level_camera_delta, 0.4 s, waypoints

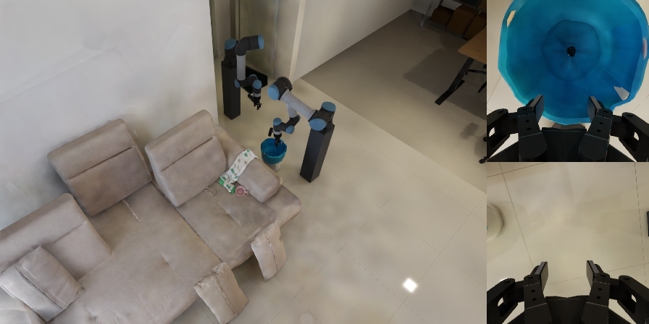R 143 2191 2424, 0 100 0, -51 0 86, 48. L 341 2298 2032, 11 99 -2, 27 -1 96, 54. Camera 2677, 0 79 62, 100 -1 0

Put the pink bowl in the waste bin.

R500500500500500500501 L402401398503487505501
